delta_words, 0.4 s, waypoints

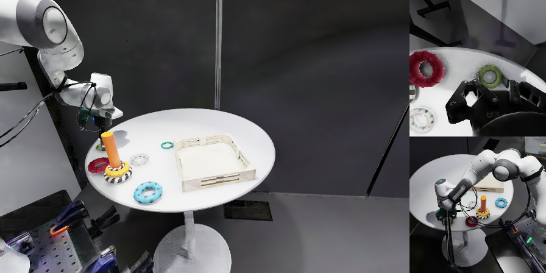R -500 522 847, -18 98 -9, -45 0 89, 67. Camera 530, 0 49 87, 100 1 0

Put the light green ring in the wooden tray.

R right 60 up 54 near 18 cw 3 close 40
